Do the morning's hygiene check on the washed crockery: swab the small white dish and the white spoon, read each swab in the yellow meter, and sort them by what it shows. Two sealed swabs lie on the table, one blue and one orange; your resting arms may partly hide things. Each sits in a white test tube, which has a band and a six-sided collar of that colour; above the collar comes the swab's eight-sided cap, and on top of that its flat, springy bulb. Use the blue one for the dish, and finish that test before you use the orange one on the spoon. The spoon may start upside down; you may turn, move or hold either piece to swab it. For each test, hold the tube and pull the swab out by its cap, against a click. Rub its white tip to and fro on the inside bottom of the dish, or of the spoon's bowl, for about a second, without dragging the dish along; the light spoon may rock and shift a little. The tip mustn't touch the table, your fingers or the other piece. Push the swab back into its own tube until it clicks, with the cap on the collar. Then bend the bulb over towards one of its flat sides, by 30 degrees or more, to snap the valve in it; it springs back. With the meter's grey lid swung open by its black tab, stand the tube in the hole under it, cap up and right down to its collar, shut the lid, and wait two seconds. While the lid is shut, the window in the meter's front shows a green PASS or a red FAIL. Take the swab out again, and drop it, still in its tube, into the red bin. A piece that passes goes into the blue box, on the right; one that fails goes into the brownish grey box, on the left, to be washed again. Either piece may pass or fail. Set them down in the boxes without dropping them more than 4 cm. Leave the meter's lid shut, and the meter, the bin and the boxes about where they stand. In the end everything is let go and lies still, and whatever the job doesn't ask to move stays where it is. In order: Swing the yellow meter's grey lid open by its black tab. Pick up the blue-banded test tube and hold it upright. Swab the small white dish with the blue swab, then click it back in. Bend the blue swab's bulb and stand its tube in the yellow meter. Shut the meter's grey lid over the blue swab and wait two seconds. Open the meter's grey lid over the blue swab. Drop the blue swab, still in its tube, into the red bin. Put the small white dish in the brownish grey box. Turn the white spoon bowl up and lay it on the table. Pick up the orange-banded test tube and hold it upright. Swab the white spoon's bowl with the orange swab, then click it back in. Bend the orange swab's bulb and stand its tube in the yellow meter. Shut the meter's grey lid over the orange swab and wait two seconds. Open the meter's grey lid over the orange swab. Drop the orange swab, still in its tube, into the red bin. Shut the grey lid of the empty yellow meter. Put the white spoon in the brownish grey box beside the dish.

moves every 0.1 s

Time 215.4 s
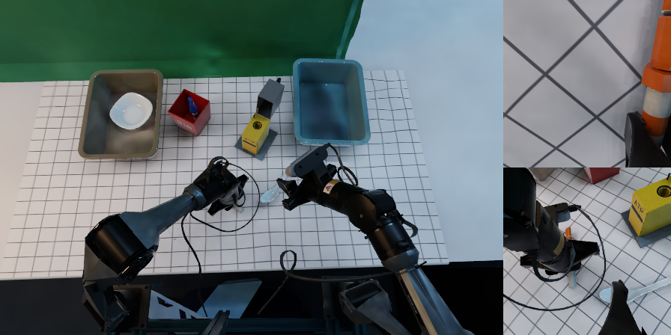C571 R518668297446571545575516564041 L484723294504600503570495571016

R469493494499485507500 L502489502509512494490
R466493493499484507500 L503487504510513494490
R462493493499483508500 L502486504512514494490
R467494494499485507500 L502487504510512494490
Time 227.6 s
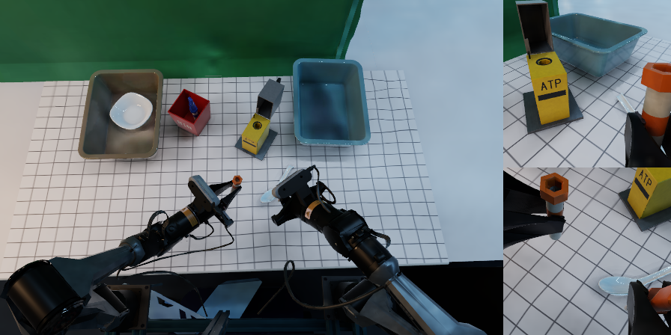C571 R518683292457573553580504560015 L490688297574525562564501423016

R507504498503502500490 L498507498
R506503499503502500490 L499507498
R505503499503502501490 L498507498
R504503498503502501490 L498507499
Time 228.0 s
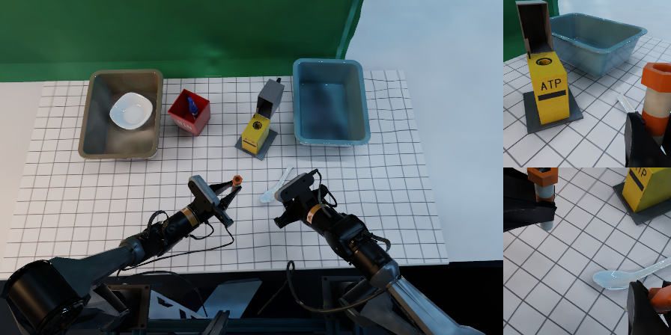C571 R520686292459573554581502559015 L490688297574525562564501423016

R504502498503501501490 L498507499
R503500499503501501490 L498507498
R501498500503500501490 L499507498
R501497500 L499507498
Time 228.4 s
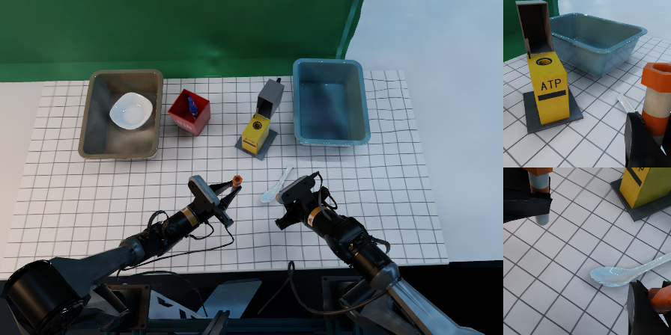C571 R521687291460573555581501558015 L490688297574525562564501423016

R500496500 L498507498
R500496500 L498507499
R500496500 L498507499
R500496500 L498507499
R500496500 L498507498
R500496500 L499507498
R500496500 L499507498
R500497500 L498507498
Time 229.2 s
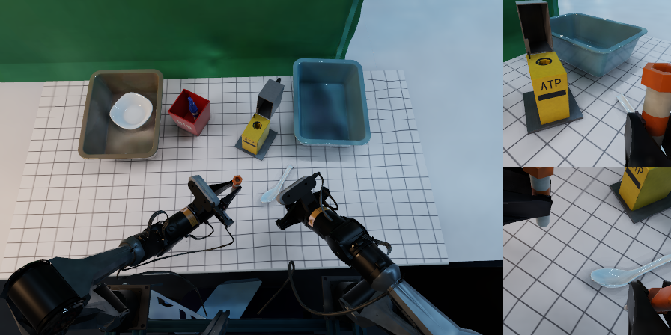C571 R521686291459572556581501558015 L490688297574525562564501423016

L498507499
L498507499
L498507499
L498507498
L498507498
L498507498
L498507499
L498507498
L498507498
L499507498
L499507498
L498507498
L498507499
L498507499
R495502507 L498507499
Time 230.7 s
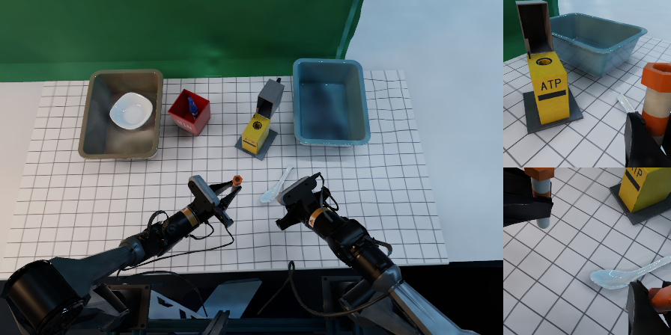C571 R521686291459571557581501558015 L490688297574525562564501423016

R490505514 L498507498
R483509525 L498507498
R478511533 L498507498
R481509527 L498507499
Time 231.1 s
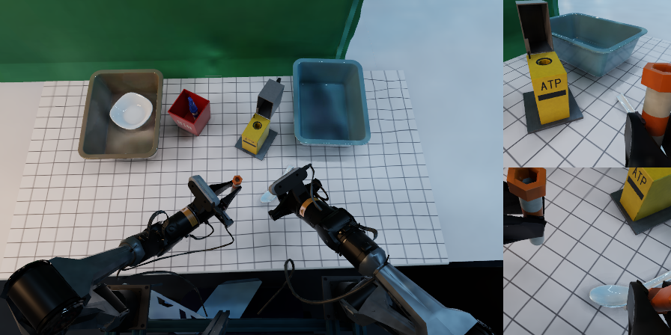C571 R516689298459572557582500558015 L490688297574525562564501423016

R489517517 L498507498
R494524509 L499507498
R498528504 L499507498
R501529499499501499490 L498507498
